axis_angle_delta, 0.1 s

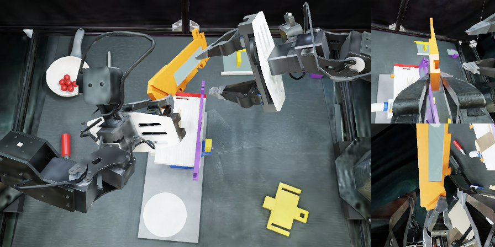R 105 -49 353, 15 83 -53, -59 -36 -72, 58. L 63 24 334, 78 -38 -49, -13 -87 47, 10. Camera -173 -23 868, 35 2 -94, 2 -100 -1

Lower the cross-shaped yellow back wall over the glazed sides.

right position: -2.2 -4.2 -0.7; rotation: -0.12 -0.84 0.53 23.4; gripper: 5.9
left position: -2.1 2.1 -4.9; rotation: 0.65 -0.72 0.25 17.7; gripper: 0.0
